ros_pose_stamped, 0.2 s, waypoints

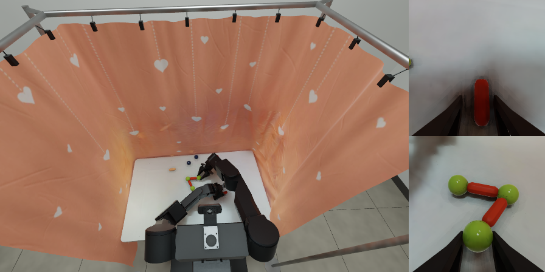R 477 47 30, -48 67 -57, 79 61 4, 33. L 360 -114 16, 18 -63 -75, -96 -27 -1, 38. Camera -117 26 1252, 63 -2 -78, -3 -100 -1
right_pose: {position: {x: 0.4773, y: 0.0471, z: 0.0298}, orientation: {x: -0.384, y: -0.799, z: -0.223, w: 0.406}}
right_gripper: {position: 0.0332}
left_pose: {position: {x: 0.3596, y: -0.1138, z: 0.0162}, orientation: {x: 0.744, y: -0.568, z: 0.283, w: 0.209}}
left_gripper: {position: 0.0381}

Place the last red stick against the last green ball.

right_pose: {position: {x: 0.4800, y: 0.0466, z: 0.0287}, orientation: {x: -0.386, y: -0.802, z: -0.217, w: 0.400}}
right_gripper: {position: 0.0230}
left_pose: {position: {x: 0.3573, y: -0.1151, z: 0.0112}, orientation: {x: 0.742, y: -0.571, z: 0.280, w: 0.212}}
left_gripper: {position: 0.0373}
